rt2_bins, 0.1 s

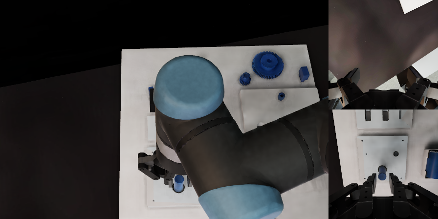R 421 -72 72, -1 0 -100, -29 -96 0, 25. L 323 246 308, -1 -2 -100, -66 -75 2, 85. Camera 186 35 789, 45 -15 -88, -32 -95 0

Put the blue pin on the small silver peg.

0 133 125 129 128 128 128 181 128 128 128 128 128 128 0
